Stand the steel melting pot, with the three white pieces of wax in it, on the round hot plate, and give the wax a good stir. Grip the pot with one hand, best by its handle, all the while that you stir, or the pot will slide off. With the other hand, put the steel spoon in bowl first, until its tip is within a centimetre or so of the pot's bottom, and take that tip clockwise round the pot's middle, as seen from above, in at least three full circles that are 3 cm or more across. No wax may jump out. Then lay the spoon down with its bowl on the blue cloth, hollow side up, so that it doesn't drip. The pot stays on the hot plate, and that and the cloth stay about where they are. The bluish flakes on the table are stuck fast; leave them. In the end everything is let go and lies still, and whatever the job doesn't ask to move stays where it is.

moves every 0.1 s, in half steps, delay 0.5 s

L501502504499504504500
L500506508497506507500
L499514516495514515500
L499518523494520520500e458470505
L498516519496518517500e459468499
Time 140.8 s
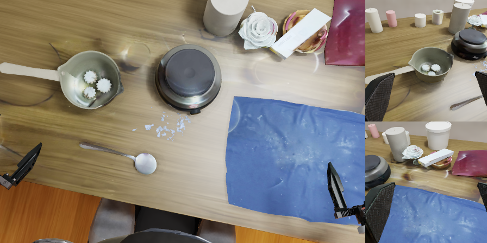C582 R582670257480528594598507519083e560676190 L445672270556529578582495443083e445678203

L502516518495518515493
L503516522497520517493
L499514523496518519500
L497518523494518520500e463466520
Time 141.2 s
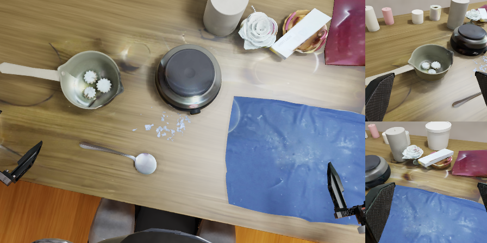C582 R582670257480528594598507518083e560676190 L445674271558534574579498439083e443676204

L497520525494520522500e460460523
L499516523496520517500
L499516523496520517494
L497516525496520519494
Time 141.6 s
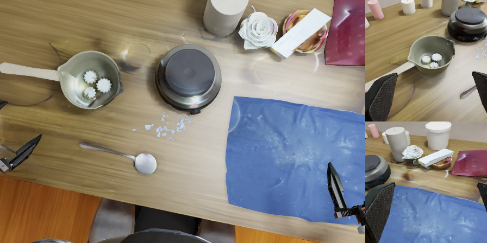C582 R582670257480528594598507519083e560676190 L445677275562543565571504430076e436671206

L495516524496518521500
L493518524494518522500e476462534
L493516526495520524500e475454538
L497514525496520519500
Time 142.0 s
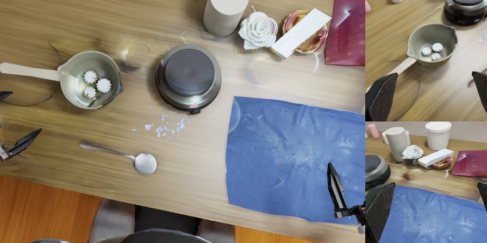C582 R582670257480528594598507518083e560676190 L445681279564554555561509421075e430665211

L499512525497518517494
L496512528496520519494
L493512524496518521500
L491516524494518522500e497466546
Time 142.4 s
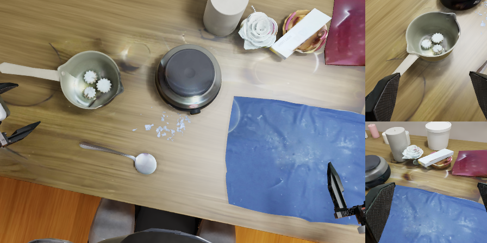C582 R582670257480528594598507518083e560676190 L444684282562565544548512413071e427661217

L491516524495520524500e500464547
L493512526496518519500
L497512525497518517493
L492514522496518519493
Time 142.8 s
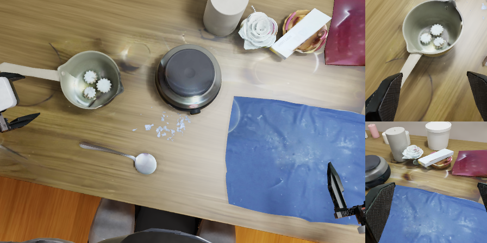C582 R582670257480528594598507518083e560676190 L445687287560573534535514407065e425656225

L488512521496516519500
L487510517497512517500e509484531
L491508514497510515500e508484529
L493504516499510513500
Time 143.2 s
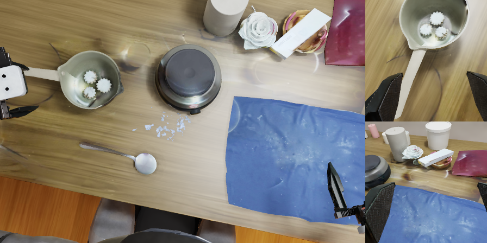C582 R582670257480528594598507518083e560676190 L444690290554581523521514403064e425651233

L496502521500510510500
L494504518499510513500
L493502516499508513500
L493498514500506510500
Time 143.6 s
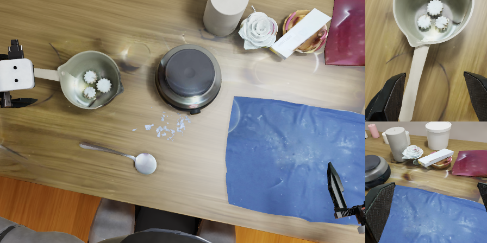C582 R582670257480528594598507518083e560676190 L444693293546587515510512401059e428651240

L493496516502506508494e508484519
L496496517502506508494e508482521
L497496515501506506500
L497498515501506506500
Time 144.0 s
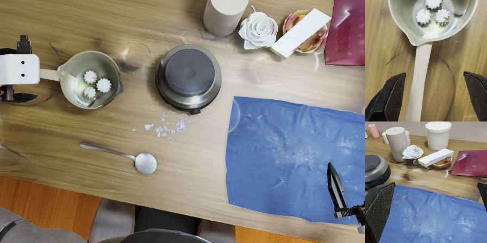C582 R582670257480528594598507518083e560676190 L444695295541590510502510400059e430650244

L499496516501506506500
L496496517502506508500
L496496517502506508500
L497492515503504505500
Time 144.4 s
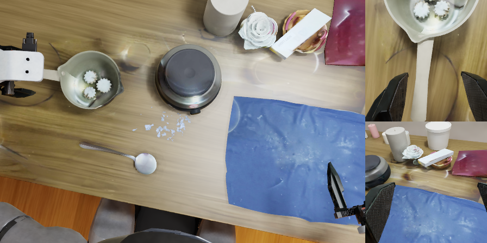C582 R582670257480528594598507518083e560676190 L443696296536593506497507400053e432649248

L497492513503504505500
L497492515503506505500e512484518
L498492519503506505500e515482521
L499492515
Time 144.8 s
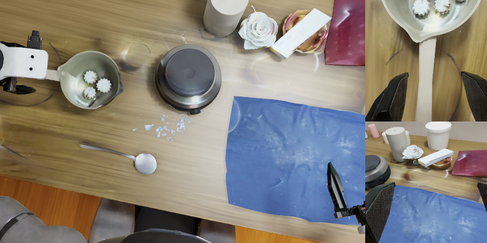C582 R582670257480528594598507518083e560676190 L443698298533594503492506400053e434649251

L498492509
L502488510
L504486511505498497500
L505486513505498497500
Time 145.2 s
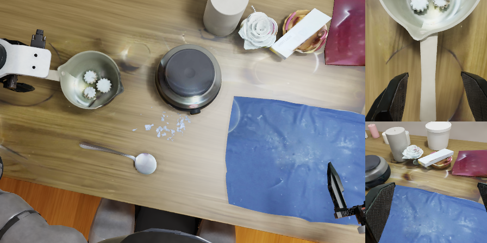C582 R582670257480528594598507518083e560676190 L442699299529596500487504401053e436649253

L503488512
L500490508
L500496502
hold
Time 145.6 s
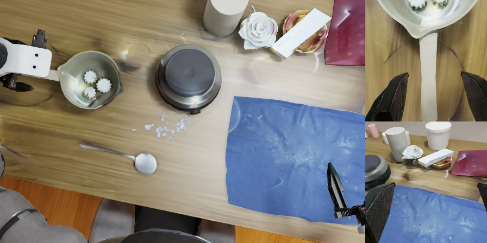C582 R582670257480528594598507518083e560676190 L442699299527596499486503401053e437648254

hold
hold
hold
L502512500500500500494
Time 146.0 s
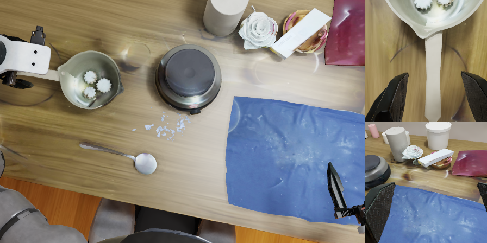C582 R582670257480528594598507518083e560676190 L442698300528596501487505401053e437648255

L506522501500500500494
L504522499
L503528497498500502493
L503534495497502503493
L505540495
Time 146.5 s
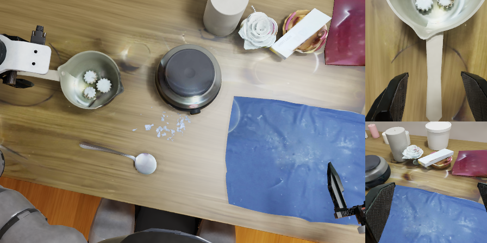C582 R582670257480528594598507518083e560676190 L442698300529596502487505401052e437648255

L503540495
L502528498
L503528497
L503532497
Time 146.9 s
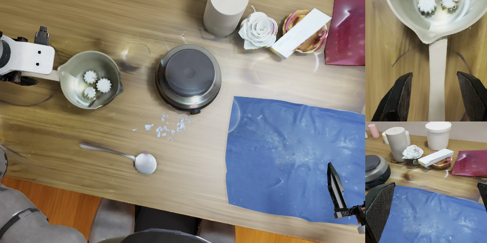C582 R582670257480528594598507518083e560676190 L444701301530595503488507401043e438649255

L505534495
L501526496
L502520498
L499516496498502502460
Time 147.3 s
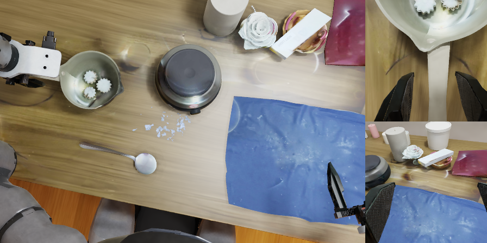C582 R582670257480528594598507518083e560676190 L445706301530595502488506401041e440652256

L500508498498502502460
L497506497498502502474
L499506496498502502481
L500504498498502502481
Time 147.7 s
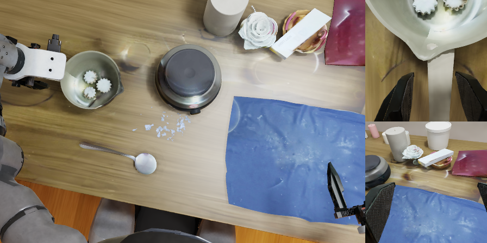C582 R582670257480528594598507518083e560676190 L446710301530595502488506401041e442653257

L500504498498502502481
L499500496
L499494496
L501482496
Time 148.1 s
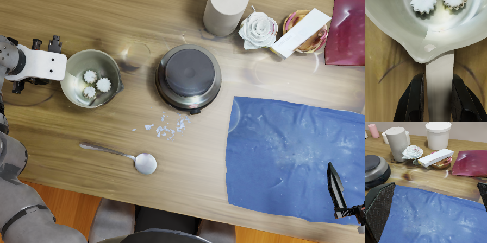C582 R582670257480528594598507518083e560676190 L446711301530595502488506401020e443654258

L502472498
L506466501
L513464503
L513464501
